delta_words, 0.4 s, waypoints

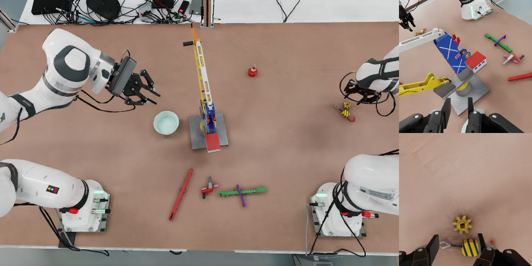R 692 993 567, -1 100 1, 82 2 -57, 59. L -180 744 440, 71 69 -16, -44 26 -86, 28. Camera 1060, -2 93 38, 100 3 0

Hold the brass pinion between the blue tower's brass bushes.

R right 5 down 35 away 1 ccw 9 tipright 1 open 1 L right 0 open 1
